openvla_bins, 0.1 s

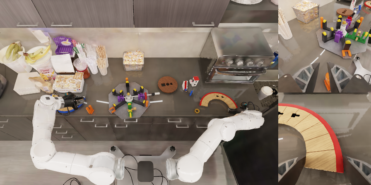R 731 127 1326, 5 -15 99, 100 5 -5, 60. L -388 46 1209, 62 -11 78, 62 68 -39, 14. Camera 1234, -1 -51 -86

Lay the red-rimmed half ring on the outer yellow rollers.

128 125 122 127 128 128 64 128 128 128 128 128 128 48
